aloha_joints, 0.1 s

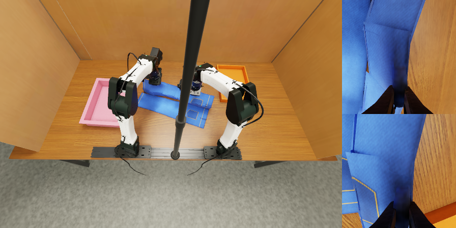R joints 28 104 82 -58 13 -51, 349 -103 141, 28 -10 -96, 94 -19 29, 11. L joints -17 108 91 -53 0 -100, 417 128 150, 32 -10 -94, 94 -9 33, 11. Camera -177 48 854, 46 -1 -89, 1 -100 2
[-0.290, 1.884, 1.582, -0.926, -0.003, -1.750, 0.12, 0.496, 1.808, 1.435, -1.005, 0.220, -0.886, 0.12]

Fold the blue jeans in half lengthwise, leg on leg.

[-0.285, 1.697, 1.374, -0.835, -0.008, -1.694, 0.00, 0.573, 1.673, 1.328, -0.969, 0.315, -0.769, 0.00]
